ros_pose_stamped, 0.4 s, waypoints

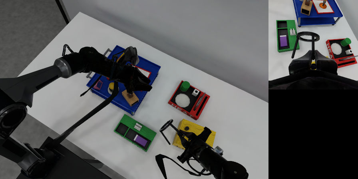R 345 -102 178, 34 61 -71, 94 -24 24, 6. L 411 93 285, 31 -83 -47, 73 52 -44, 29. Camera 167 1 835, 34 20 -92, 52 -86 0
right_pose: {position: {x: 0.3448, y: -0.1016, z: 0.1785}, orientation: {x: -0.703, y: -0.602, z: -0.354, w: 0.133}}
right_gripper: {position: 0.0065}
left_pose: {position: {x: 0.4106, y: 0.0930, z: 0.2847}, orientation: {x: 0.289, y: 0.806, z: -0.395, w: 0.333}}
left_gripper: {position: 0.0292}

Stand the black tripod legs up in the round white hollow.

right_pose: {position: {x: 0.3524, y: -0.1036, z: 0.1744}, orientation: {x: -0.643, y: -0.684, z: -0.340, w: 0.052}}
right_gripper: {position: 0.0000}
left_pose: {position: {x: 0.4455, y: 0.1427, z: 0.2621}, orientation: {x: 0.358, y: 0.798, z: -0.300, w: 0.380}}
left_gripper: {position: 0.0300}
